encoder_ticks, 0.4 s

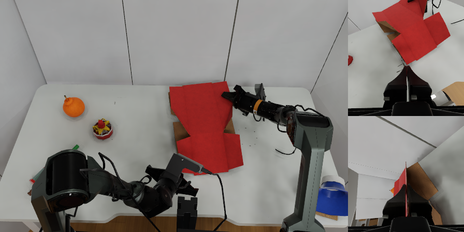R joints -5 136 -83 -72 -55 115, 553 -174 105, 62 74 -27, 3 -36 -93, 3. L joints -74 103 -41 -92 -39 56, 223 7 106, 71 -23 -66, -42 -90 -13, 0. Camera -235 9 980, 62 1 -79, 2 -100 0
1989,3592,1103,1227,1424,3353,3,1205,3225,1584,996,1600,2686,0

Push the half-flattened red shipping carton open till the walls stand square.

1989,3592,1103,1227,1422,3352,0,1148,3375,1454,1011,1494,2519,0
